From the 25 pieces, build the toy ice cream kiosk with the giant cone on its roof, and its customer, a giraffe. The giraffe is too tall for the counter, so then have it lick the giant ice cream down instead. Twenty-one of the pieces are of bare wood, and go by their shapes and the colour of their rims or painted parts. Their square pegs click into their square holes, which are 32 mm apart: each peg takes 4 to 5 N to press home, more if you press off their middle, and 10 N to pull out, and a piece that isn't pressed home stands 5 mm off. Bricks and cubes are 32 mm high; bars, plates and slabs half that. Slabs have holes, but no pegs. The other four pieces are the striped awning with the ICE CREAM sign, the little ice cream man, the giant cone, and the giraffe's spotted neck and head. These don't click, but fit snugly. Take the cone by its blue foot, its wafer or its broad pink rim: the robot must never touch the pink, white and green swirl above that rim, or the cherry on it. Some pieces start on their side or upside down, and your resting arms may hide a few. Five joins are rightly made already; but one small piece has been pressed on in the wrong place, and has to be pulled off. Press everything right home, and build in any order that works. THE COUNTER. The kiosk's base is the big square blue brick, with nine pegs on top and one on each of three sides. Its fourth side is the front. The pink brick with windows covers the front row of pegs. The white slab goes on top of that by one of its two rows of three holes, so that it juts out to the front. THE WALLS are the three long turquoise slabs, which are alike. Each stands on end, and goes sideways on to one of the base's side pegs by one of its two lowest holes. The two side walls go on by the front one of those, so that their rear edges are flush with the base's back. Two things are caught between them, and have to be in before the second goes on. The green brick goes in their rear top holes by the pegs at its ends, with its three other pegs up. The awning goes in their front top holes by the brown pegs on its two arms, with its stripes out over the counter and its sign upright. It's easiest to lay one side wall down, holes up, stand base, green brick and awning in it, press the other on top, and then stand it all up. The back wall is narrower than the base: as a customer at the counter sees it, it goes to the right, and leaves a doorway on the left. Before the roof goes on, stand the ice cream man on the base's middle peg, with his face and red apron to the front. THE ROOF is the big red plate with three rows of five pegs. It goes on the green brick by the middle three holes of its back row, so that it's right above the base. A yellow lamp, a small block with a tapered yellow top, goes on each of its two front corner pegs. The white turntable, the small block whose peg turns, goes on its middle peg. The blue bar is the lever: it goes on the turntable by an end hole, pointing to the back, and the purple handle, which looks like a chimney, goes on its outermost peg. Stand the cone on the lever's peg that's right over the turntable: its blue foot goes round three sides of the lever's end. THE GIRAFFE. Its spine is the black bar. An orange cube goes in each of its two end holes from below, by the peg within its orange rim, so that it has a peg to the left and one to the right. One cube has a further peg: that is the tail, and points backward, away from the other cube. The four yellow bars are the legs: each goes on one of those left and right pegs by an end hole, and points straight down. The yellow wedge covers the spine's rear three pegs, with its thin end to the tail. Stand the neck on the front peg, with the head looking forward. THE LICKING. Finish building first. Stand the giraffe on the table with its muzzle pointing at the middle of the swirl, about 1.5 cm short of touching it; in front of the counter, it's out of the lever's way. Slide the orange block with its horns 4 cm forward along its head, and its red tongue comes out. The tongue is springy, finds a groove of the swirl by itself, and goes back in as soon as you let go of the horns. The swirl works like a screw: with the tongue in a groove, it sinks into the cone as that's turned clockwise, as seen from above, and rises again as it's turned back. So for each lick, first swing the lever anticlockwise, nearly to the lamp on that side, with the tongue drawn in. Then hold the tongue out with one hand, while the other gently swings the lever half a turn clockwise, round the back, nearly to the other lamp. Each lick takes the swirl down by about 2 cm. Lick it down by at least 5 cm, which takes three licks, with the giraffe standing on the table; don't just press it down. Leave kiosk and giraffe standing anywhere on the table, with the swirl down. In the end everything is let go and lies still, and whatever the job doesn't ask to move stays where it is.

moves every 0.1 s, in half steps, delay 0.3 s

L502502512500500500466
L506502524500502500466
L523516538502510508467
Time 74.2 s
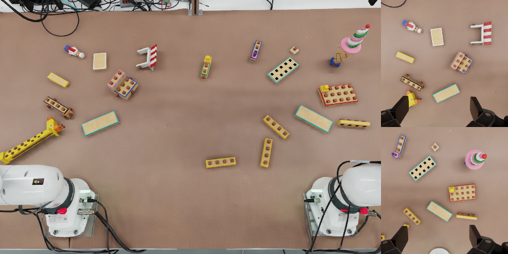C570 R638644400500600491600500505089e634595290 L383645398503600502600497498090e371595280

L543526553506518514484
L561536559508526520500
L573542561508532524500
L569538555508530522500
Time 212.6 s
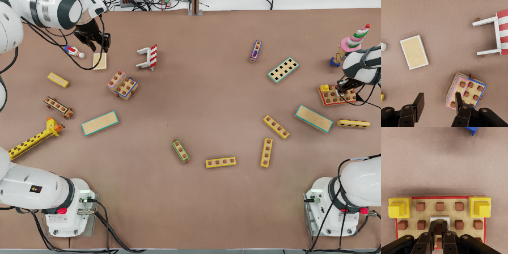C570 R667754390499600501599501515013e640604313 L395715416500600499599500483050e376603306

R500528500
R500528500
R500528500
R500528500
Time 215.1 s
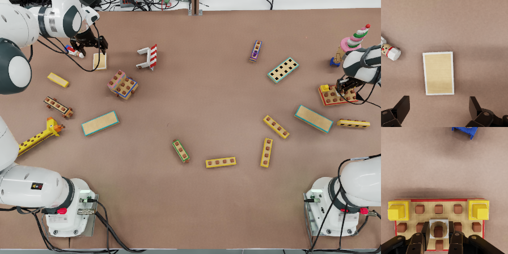C570 R667754391499600502599501515031e640604312 L377743430498600499600502508088e374617327

R500452484 L498526524504492496500
R502462482 L500524522504494496500
R502472482 L502522520502496496500
R502478480 L500522520502496494500
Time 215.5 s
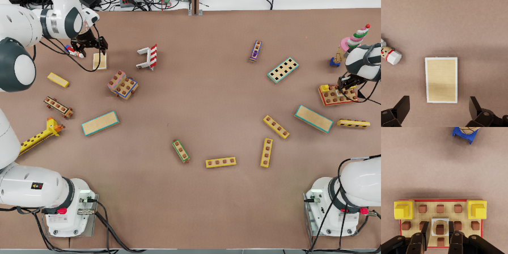C570 R666749392498600503599502515031e640602310 L375747432498600499599502511088e374620330

R500480482 L500522518504496494500
R498484484 L500524516504496496500
R496484486 L502524516504498496500
R496486486 L504518514
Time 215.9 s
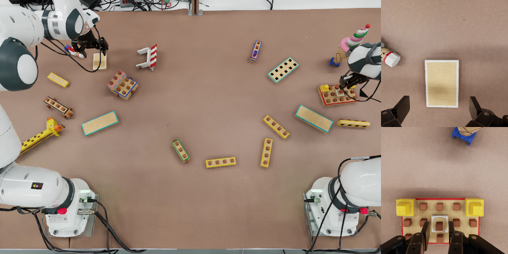C570 R667748391498600502599502516031e640602309 L375749433498600498599502511088e374622331

R496486486 L504514514
R496486486 L504510514
R496486486 L504506514
R496486486 L504506514
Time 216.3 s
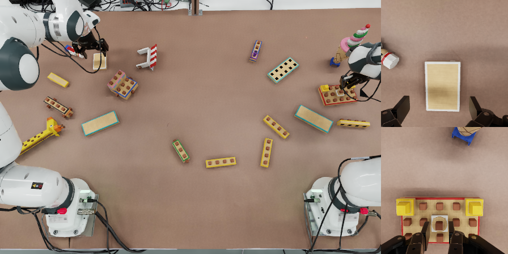C570 R667748391498600502599502516031e640601308 L375751433498600499599502512088e373622332

R496486486 L504506514
R496488490 L504508514
R496492494 L504508512
R496496496 L504508510
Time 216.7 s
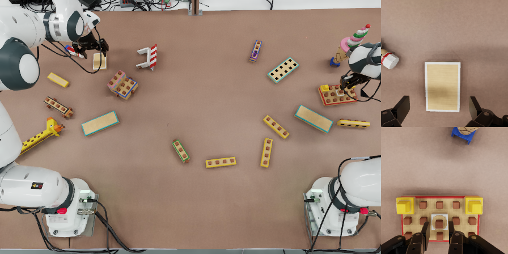C570 R667747390498600501599501516031e640601307 L375751433498600499599502512088e373623332

L502506510
L502506510
L502504510
L502504510
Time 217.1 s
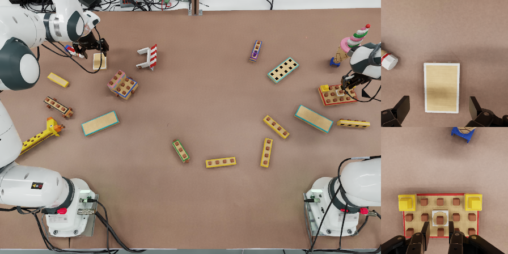C570 R667746389498600502599501515031e640600306 L375751434499600499599501512088e373623332

L502506508
L502506508
L502506508
L502506508
L502506508
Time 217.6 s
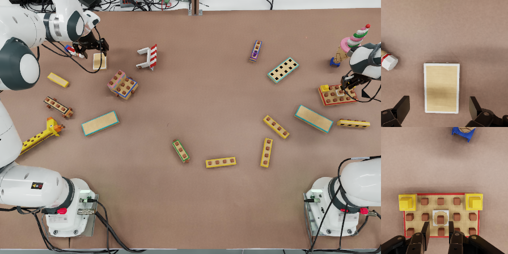C570 R667746389499600501599501515031e640600306 L375751434499600499599501512088e373623332

L502506508
L500504508
L500504506
hold
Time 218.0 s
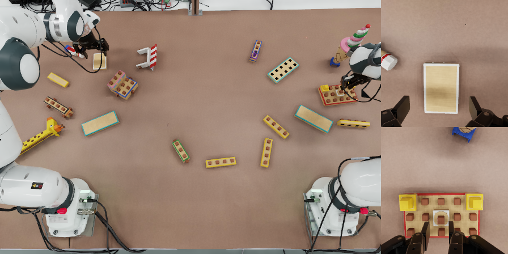C570 R667746389499600501599501515031e639600306 L375751434499600500599501513088e373623332

hold
hold
hold
hold
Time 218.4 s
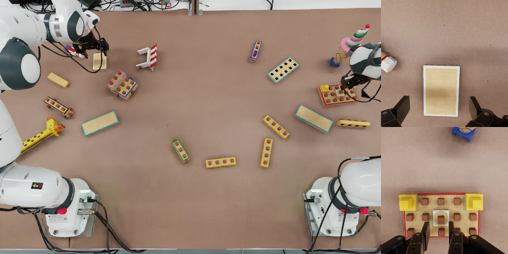C570 R667746389499600501599501515031e639600306 L375752435500600500599500513088e373624333

hold
hold
hold
hold
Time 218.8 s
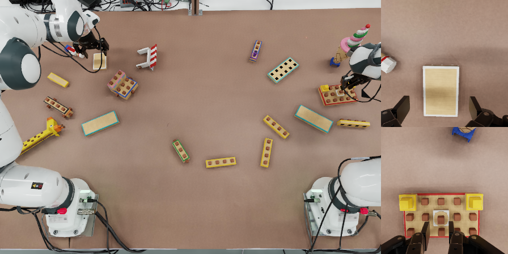C570 R667746389499600501599501515031e639600306 L375752435500600500599500512088e374624333

hold
hold
hold
L500512500
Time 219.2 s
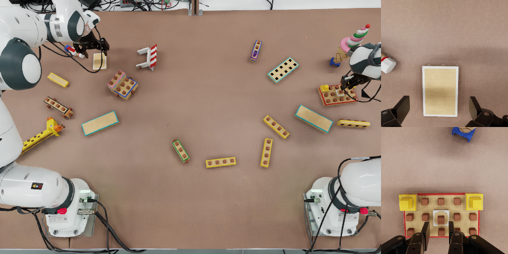C570 R667746389499600501599501515031e639600306 L375752435500600500599500512088e374624333

L500524500
L500534500
L500538500
L500536500
L500528500
L500522502
L500518502
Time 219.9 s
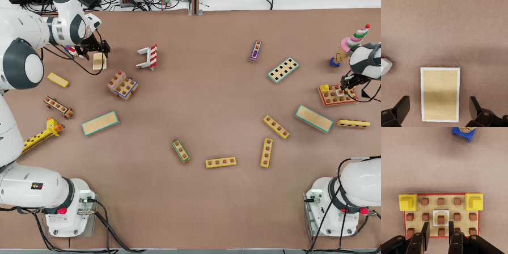C570 R667746389499600501599501515031e639600306 L375757435500600500599500512088e374626334

L500516502
L502516502
L502512502
L502508502
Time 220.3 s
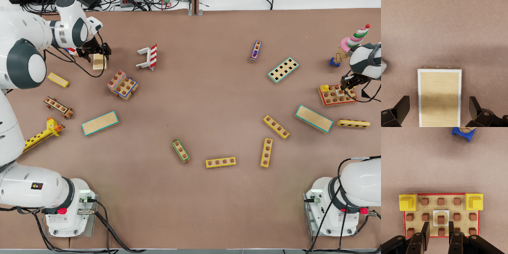C570 R667746389499600501599501515031e639600306 L375761435500600500599500512088e374628336

L502504502
hold
hold
hold
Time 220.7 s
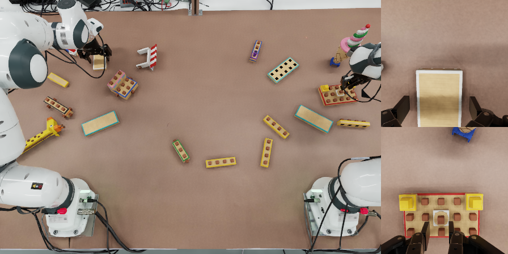C570 R667746389499600501599501515031e639600306 L375762435499600500599500512088e374628336

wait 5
L500500500500500498490
L500500500500500498490
L500500500500500500491
hold
hold
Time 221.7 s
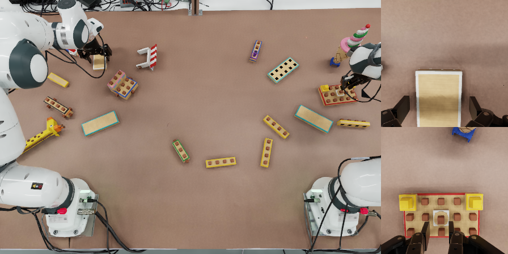C570 R667746389499600501599501515031e639600306 L375762435500600500599500512078e374629337

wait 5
L498500500500500500460
L498498500500500500460
L498498500500500500460
L498498500500500500460
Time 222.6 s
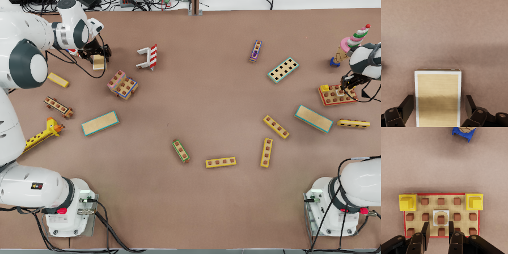C570 R667746389499600501599501515031e639600306 L375762435500600500599500512078e374629337

L498498500500500500460
L498498500500500500460
L500486498
L500474498
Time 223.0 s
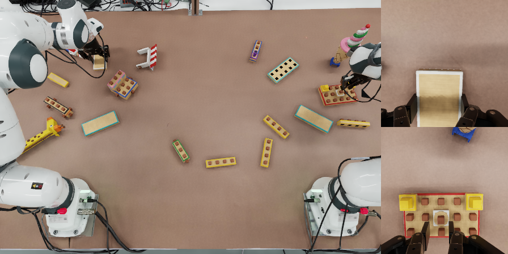C570 R667746389499600501599501515031e639600306 L375762435500600500599500512064e374629337

L508458486500504500490
L516442474498508500490
L531430450498522500490
L541424427496536502490
L546424407496542504490
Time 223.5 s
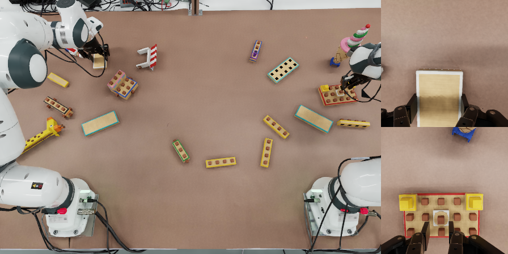C570 R667746389499600501599501515031e639600306 L376760437501600502599499512064e374627335

L548426393496544504490
L536440403496536504490
L534442403496536506490
L534444403498536506490
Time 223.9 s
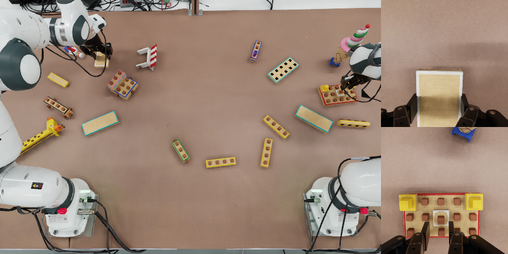C570 R667746389499600501599501515031e639600306 L384752431502600502600498494064e374621330

L527452412498532506490
L531448408498534506490
L531448410500536506490
L527452416500532506490
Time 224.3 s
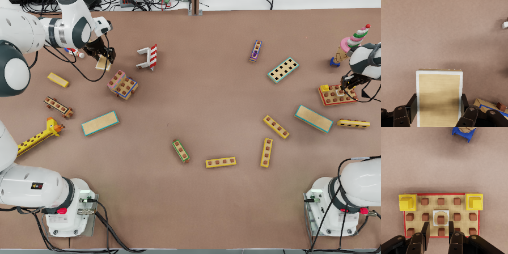C570 R667746389499600501599501515031e639600306 L391745422502600501597498477064e375614323

L523458420500532506490
L519464426500532506490
L509472438498524504490
L507482442498518504490
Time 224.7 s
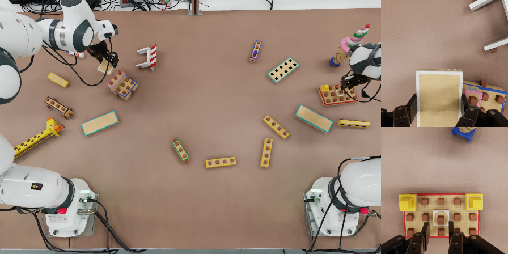C570 R667746389499600501599501515031e639600306 L397740414502600501592498461064e376609316

L505488446500514504490
L505492450500512504490
L501498458500508504490
L499502464502506504490
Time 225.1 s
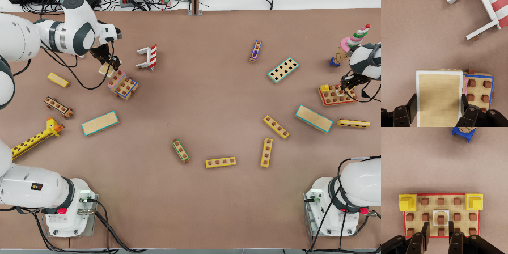C570 R667746389499600501599501515031e639600306 L400738409502600500588498452064e376606312

L494506470502504504490
L494504472502504504490
L494504476502504504490
L494506478502504504490
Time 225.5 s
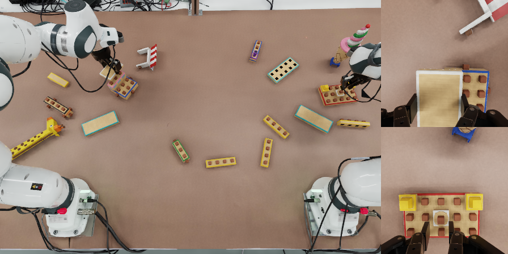C570 R667746389499600501599501515031e639600306 L401740407502600500587498450064e376606312

L494506480
L494506480
L494504482
L494502484
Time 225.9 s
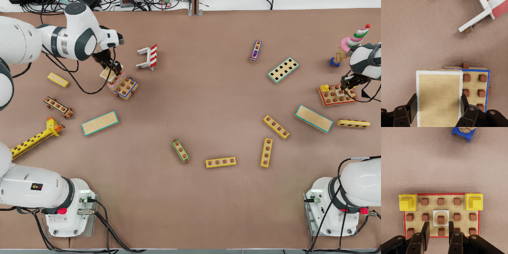C570 R667746389499600501599501515031e639600306 L401741406502600500587498450064e376606312

L496500484
L496500484
L496500484
L496500484
L494500484
L496500486
L494496488
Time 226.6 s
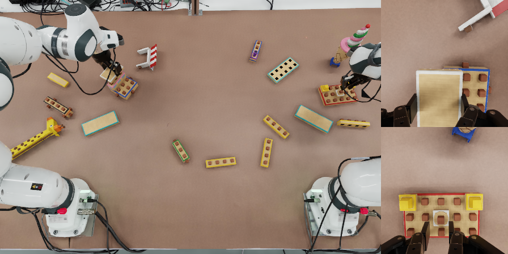C570 R667746389499600501599501515031e639600306 L401741406502600500586498449064e376606312

L492494492
L492492492
L492492492
L492492492
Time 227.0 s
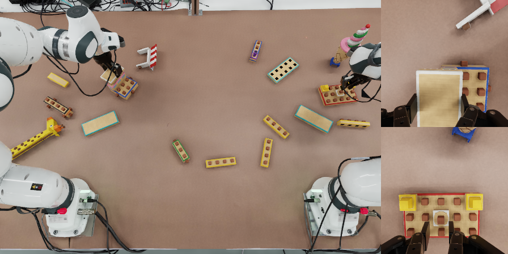C570 R667746389499600501599501515031e639600306 L401742405501600500586499448064e376606311

L492492492
L492492492
L492492494
L494492494
L496492496
L498496496
L498496498
hold
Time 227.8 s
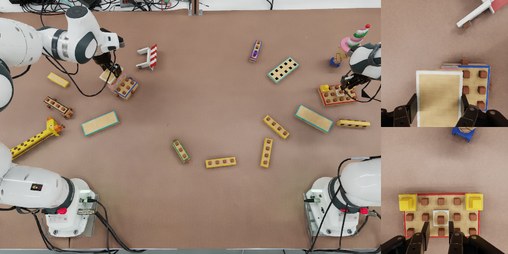C570 R667746389499600501599501515031e639600306 L400742404501600500585500448064e376605311

hold
hold
hold
hold
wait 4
